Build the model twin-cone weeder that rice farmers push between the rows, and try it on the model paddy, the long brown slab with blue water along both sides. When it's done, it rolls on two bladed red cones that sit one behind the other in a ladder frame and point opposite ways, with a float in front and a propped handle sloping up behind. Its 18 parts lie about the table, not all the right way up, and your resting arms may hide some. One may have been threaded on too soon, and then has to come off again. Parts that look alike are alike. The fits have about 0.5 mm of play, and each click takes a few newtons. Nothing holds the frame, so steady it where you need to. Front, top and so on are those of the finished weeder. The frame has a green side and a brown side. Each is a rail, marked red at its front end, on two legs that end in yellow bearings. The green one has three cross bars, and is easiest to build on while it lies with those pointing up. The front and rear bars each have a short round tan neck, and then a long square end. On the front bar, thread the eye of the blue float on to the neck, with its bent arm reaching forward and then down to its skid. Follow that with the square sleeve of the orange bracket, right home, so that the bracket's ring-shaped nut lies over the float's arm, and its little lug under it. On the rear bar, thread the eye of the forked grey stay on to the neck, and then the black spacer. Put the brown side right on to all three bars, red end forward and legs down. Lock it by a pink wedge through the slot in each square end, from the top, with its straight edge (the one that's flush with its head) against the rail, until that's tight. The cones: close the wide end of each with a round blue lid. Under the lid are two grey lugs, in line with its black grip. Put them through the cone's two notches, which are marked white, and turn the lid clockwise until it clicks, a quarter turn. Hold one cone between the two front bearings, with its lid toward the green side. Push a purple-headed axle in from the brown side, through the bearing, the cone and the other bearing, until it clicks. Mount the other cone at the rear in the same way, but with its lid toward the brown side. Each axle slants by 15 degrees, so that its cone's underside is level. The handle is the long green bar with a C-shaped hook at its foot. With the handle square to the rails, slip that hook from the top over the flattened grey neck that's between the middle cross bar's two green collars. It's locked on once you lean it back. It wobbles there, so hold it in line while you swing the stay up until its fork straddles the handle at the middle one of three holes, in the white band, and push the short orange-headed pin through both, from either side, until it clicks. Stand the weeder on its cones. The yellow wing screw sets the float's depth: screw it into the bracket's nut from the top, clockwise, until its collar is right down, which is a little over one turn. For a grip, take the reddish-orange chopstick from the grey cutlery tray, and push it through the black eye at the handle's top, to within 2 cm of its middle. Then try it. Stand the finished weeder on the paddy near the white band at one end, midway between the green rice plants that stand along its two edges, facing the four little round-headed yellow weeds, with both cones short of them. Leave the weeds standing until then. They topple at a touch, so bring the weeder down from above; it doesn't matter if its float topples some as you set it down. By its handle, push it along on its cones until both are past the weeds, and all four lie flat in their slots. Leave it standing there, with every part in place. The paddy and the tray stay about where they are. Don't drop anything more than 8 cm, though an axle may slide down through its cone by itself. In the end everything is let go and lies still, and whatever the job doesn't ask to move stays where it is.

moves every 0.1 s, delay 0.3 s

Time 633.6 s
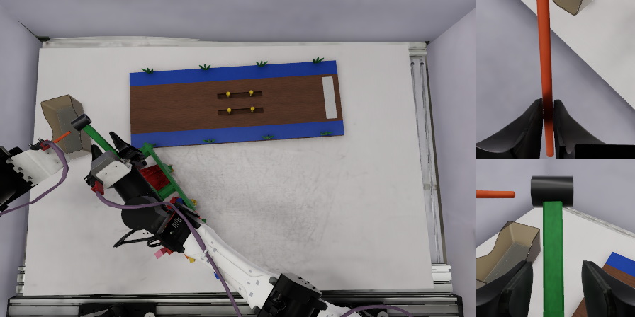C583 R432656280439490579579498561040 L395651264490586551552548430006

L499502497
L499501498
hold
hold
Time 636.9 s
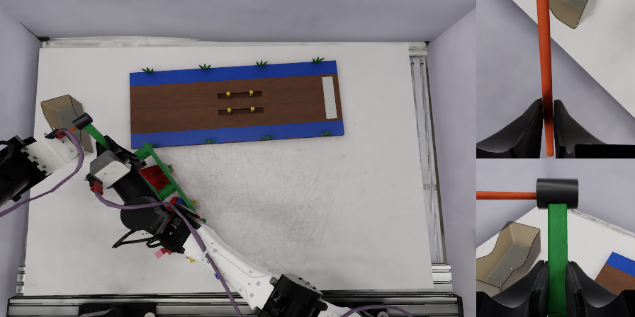C583 R432656280439491579579498561013 L401650268488586549553547430006

L502499502
L502499502
L502499502
L502499502
L502499502
L501500501
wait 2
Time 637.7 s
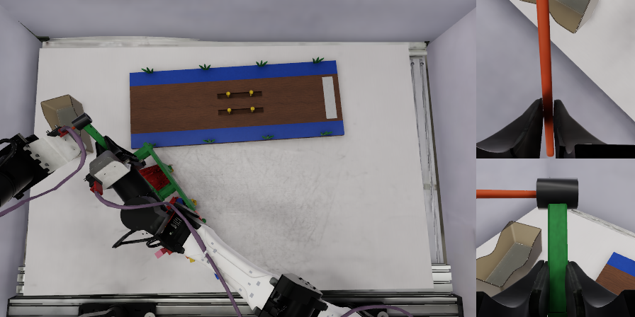C583 R432656280438491578579498562013 L401650269489586550553548430006

hold
L505501503500499500494
L508500506
L513500509
L513499511
L513499510
L512499509
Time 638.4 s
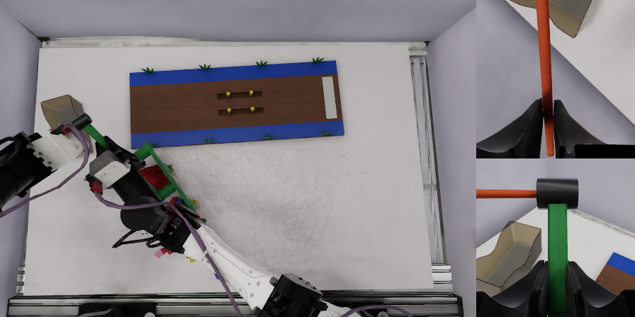C583 R432656280438491578579498562013 L404650271490586550553547430006

L512499508
L511499507499497501494
L511499506499497501494
L510499506499497501494
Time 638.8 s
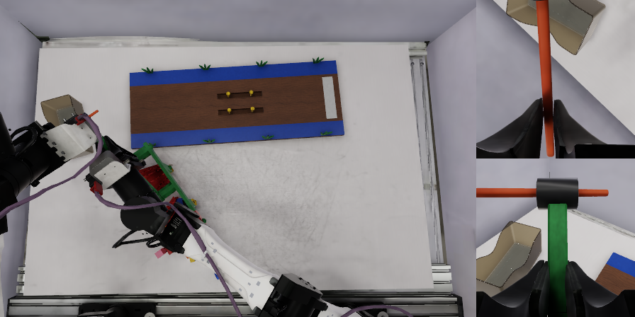C583 R432656280438491578579498562013 L410650276491586551552548429006

L506499503499497501494
L504499502499497501494
L503499502499497501494
L503499502499498502494
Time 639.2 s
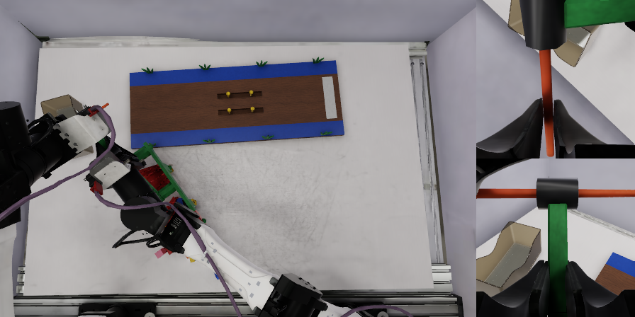C583 R432656280439491578579498561013 L414650279491586551552547429006

L504499503
L502499502
L502499502
L502498502
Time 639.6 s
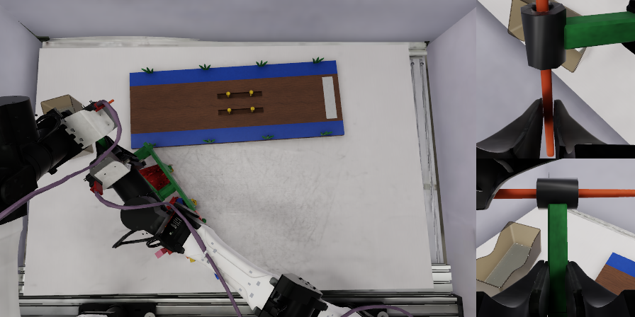C583 R432656280439491578579498561013 L416650281491586551553547429006

L502498502
hold
L498499499
L497499499
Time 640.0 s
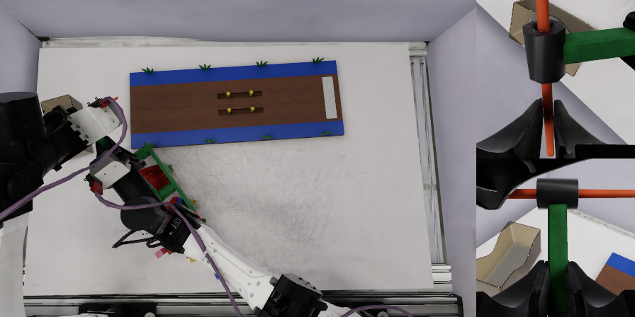C583 R432656280439491578579498561013 L418650282491586550552547429006

L497499499
L497499499
L497499499
L498499499
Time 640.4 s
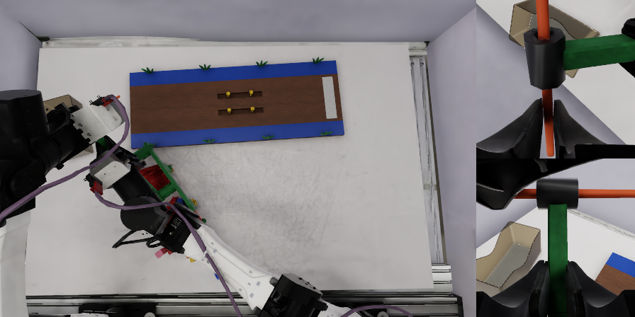C583 R432656280439491578579498561013 L419650282491586550553547429006

L498499499
L498499499
hold
L500500501
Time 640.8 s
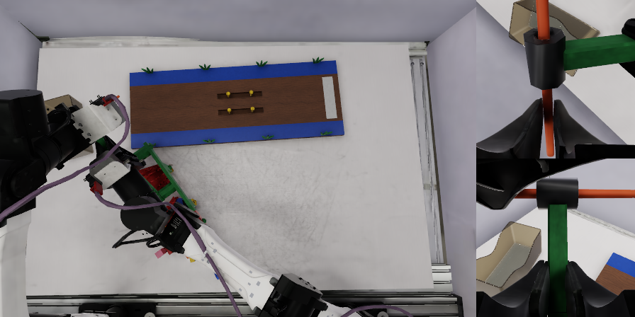C583 R432656280438491578579498562013 L418650282490586550553547429006

L501500502
L503499503
L505499504
L504500504
L504500504
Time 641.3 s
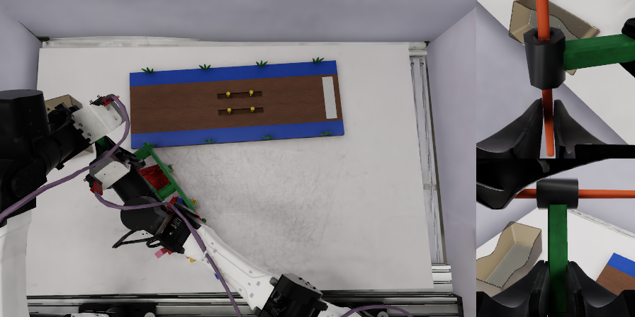C583 R432656279438491578579498562013 L418650282489586549553547429006

L503500503
L503500503
L503500503
L503500503
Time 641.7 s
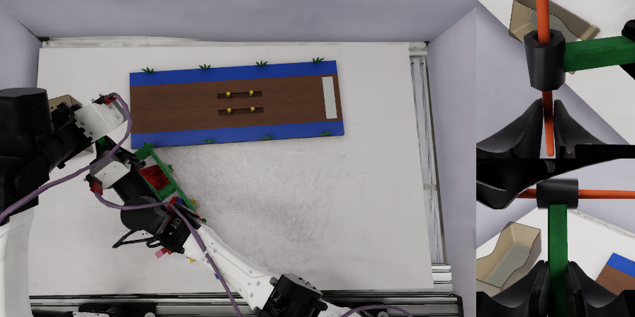C583 R432656280439491578579498562013 L419650282488586549553547429006

L503500503
L503500503
L502500503
L502500503
L501500503
L501500502
L500499502
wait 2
L500500501501500500514
L500500500500501500505
L500500500500501500514
L500502497498501501505
L497499491497501501510
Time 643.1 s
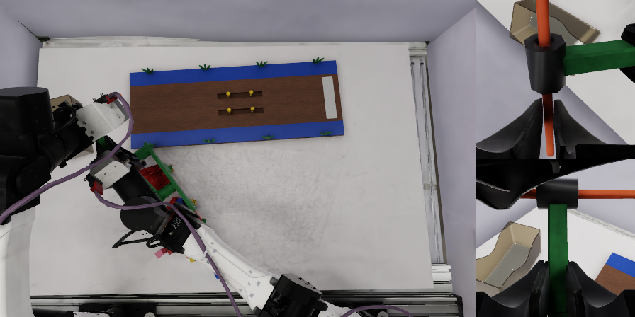C583 R432656280439491579579498561013 L419650283489586550553548430015

L495495485496501501500
L494488481497501501500
L493481478
R500501500500500500521 L497476478502498495500
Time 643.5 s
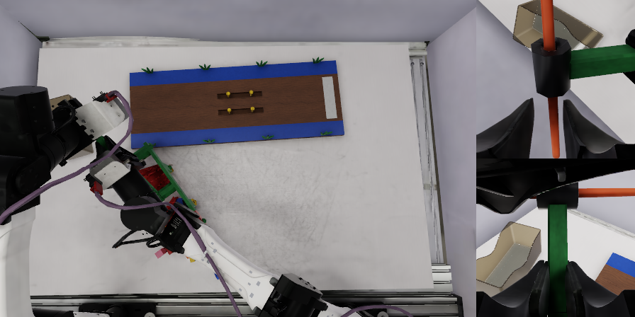C583 R432656280439491578579498561013 L419649284489585551553548430022

R500501500500500500521 L501473478505495489500
R500501500500500500519 L507469483512492479500
L510462487518488471500
R503497497 L511457489522486466500
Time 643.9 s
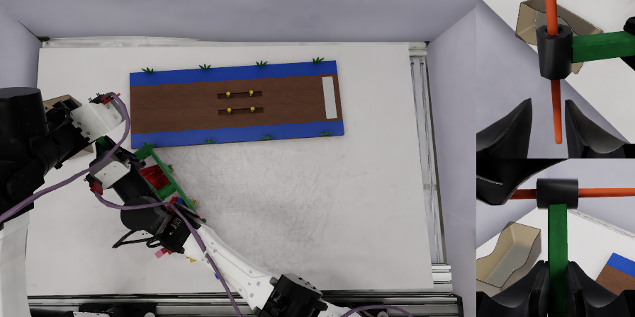C583 R432655280439490578579498562031 L420646282491585552553548430023

R505491494 L513456491523487463500
R507485491 L516455491523489462500
R509479488 L518455491522491461500
R511470487498497502507 L520452488522494461500
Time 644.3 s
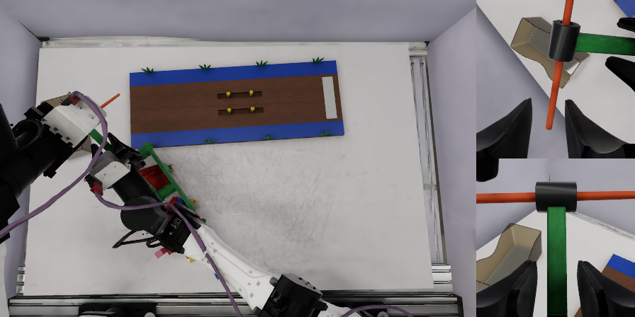C583 R432655280439490578579498562033 L423635279505575566572543446023

R512461487497493505507 L521448485522497461500
R513462489492483512507 L521444479522500460500
R513469492486474517500 L522441474522503460500
R521481496481468518500 L523443467521506462500
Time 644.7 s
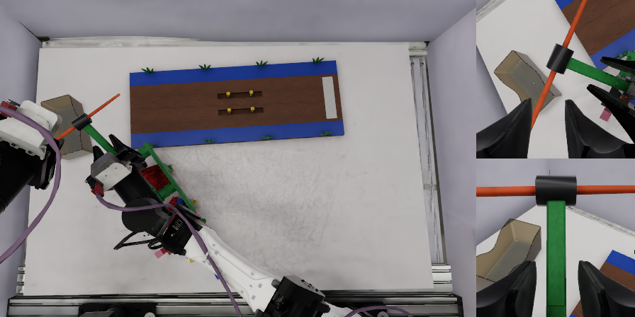C583 R433653278437491577578498563039 L427624276521555581588526460023

R531487501477467518500 L524445462520509465500
R538490495475466516505 L519459464515508473500
R539485484474465516505 L513470468511506480500
R542481472473464515506 L507484481506504487500
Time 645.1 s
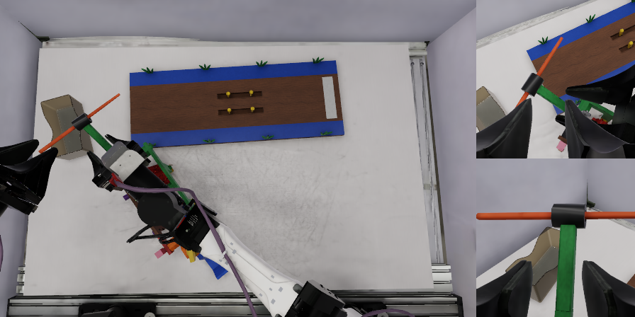C583 R438649278422491562560517578041 L433609267536527589593502462023

R545479465473464514500 L503496491502502492500
R552480462472466512500 L500502498500501496500
R556482461472468509500 L498505500
R553490463471472507500 L497506500
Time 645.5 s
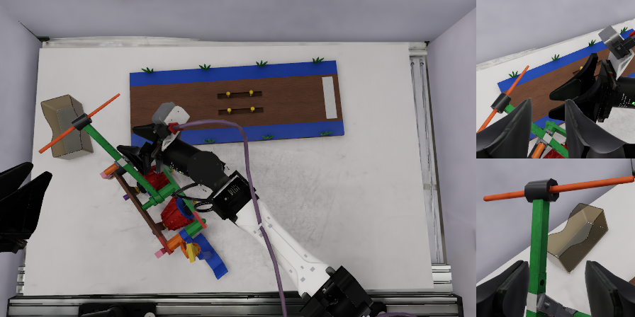C583 R451650279408495539533544583047 L437600259544511589590493457023

R549496465471476506500 L496506500
R538510470470482505500 L497505500
R530523474468486505500 L498502499
R521535477466489504500 L500499498
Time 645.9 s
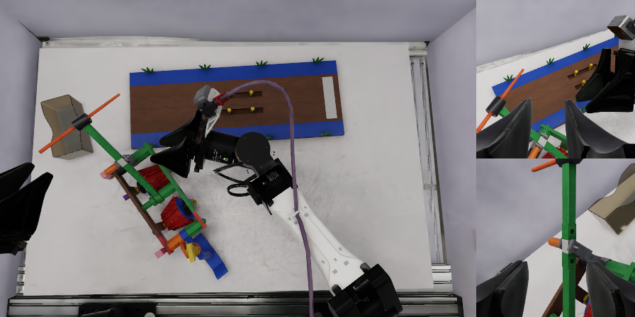C583 R467649274402495517509567574047 L437601259544511589590491456023

R516543479464492504500 L500498498
R515553480462494502500 L500499498
R515565481459495500500
R516569482459496499500
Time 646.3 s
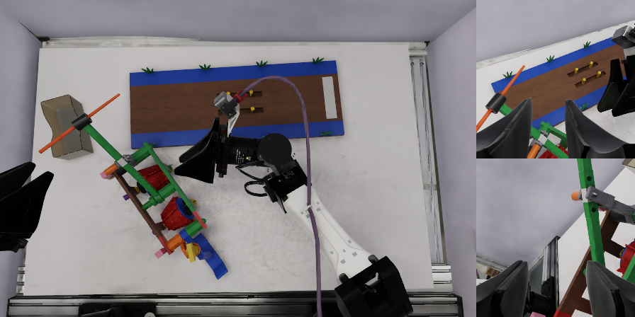C583 R474656266400494506498585553047 L436601259544511589590490457023

R517564484461497498500
R511550486470499498500
R505539488477499498500
R497527493486500499500
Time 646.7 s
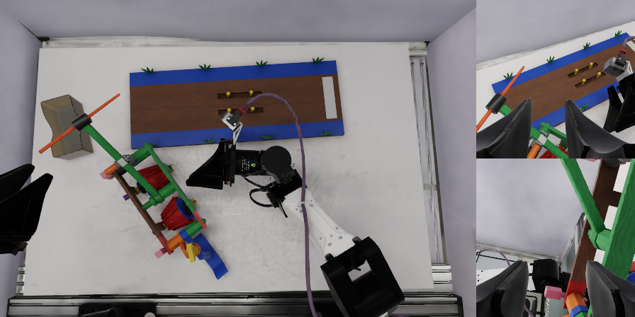C583 R477674260400498502498598520047 L436601259544510589590491457023

R491523497490501499500
R489523499492501499500
R485522498493500499500
R488516500495501499500
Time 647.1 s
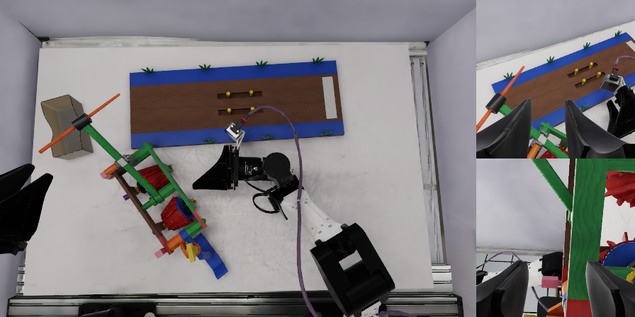C583 R478681258400499502499600506047 L436601259544510589590491457023

R492510502496502499500
R497506503496502499500
R499505504496502499500
R498505504496502499500
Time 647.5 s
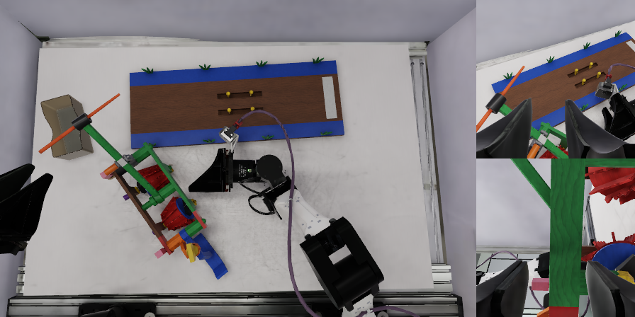C583 R475686257400499500499600503047 L436601259544510589590491457023

R498506504496502499500
R499506503497502499500
R499507502497502499500
R500506501497501499500
